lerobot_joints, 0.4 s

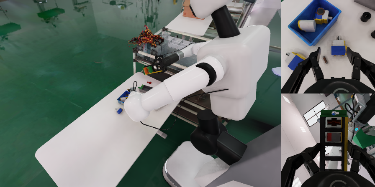R joints 69 -58 -53 35 -28 -86 96, 403 39 400, 11 99 -2, -53 4 -85, 64. L joints -70 43 87 -80 135 20 -108, 481 187 69, 50 -33 -80, -60 -80 -4, 64. Camera -136 689 997, 50 -49 -71, -69 -72 0
{"right_j1.pos": 68.7, "right_j2.pos": -58.0, "right_j3.pos": -53.4, "right_j4.pos": 35.0, "right_j5.pos": -28.2, "right_j6.pos": -86.2, "right_j7.pos": 95.7, "right_grip.pos": 66, "left_j1.pos": -69.5, "left_j2.pos": 43.2, "left_j3.pos": 87.4, "left_j4.pos": -80.4, "left_j5.pos": 134.7, "left_j6.pos": 20.3, "left_j7.pos": -107.7, "left_grip.pos": 66}

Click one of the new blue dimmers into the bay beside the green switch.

{"right_j1.pos": 68.7, "right_j2.pos": -58.0, "right_j3.pos": -53.4, "right_j4.pos": 35.0, "right_j5.pos": -28.2, "right_j6.pos": -86.2, "right_j7.pos": 95.7, "right_grip.pos": 50, "left_j1.pos": -64.0, "left_j2.pos": 42.4, "left_j3.pos": 85.1, "left_j4.pos": -79.0, "left_j5.pos": 137.0, "left_j6.pos": 14.4, "left_j7.pos": -108.3, "left_grip.pos": 67}
